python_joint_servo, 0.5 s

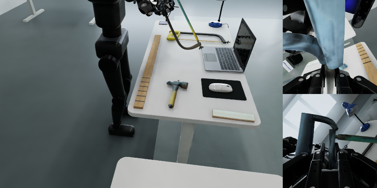R joints 84 -40 -25 109 136 23 -30, 338 34 369, 30 95 -5, 61 -23 -76, 23. L joints -60 32 9 -90 -35 -36 0, 323 -19 279, 18 -97 -13, -88 -10 -47, 17. Camera 434 -1277 703, -16 76 -63, 98 19 -2
right.servo_j([1.472, -0.693, -0.444, 1.900, 2.380, 0.408, -0.518])
right.gripper.move(0.023)
left.servo_j([-1.052, 0.557, 0.160, -1.571, -0.607, -0.637, -0.005])
left.gripper.move(0.017)

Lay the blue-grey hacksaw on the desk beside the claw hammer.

right.servo_j([1.354, -0.976, -0.391, 1.983, 2.224, 0.280, -0.601])
right.gripper.move(0.031)
left.servo_j([-1.054, 0.559, 0.159, -1.573, -0.606, -0.638, -0.007])
left.gripper.move(0.000)
